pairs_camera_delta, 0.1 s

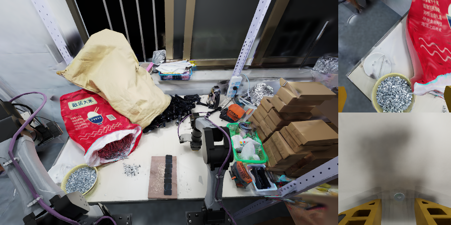R 161 214 913, 1 70 71, 8 -71 70, 28. L -498 104 559, -42 23 88, 72 -50 47, 93. Camera 827, -1 -69 -72

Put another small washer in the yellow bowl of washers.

R: position x=+1 y=+2 z=+10 rotation rx=+0.4 ry=-0.3 rz=-0.2 grip=+1 | L: position x=+0 y=+0 z=+0 rotation rx=+0.0 ry=+0.1 rz=+0.0
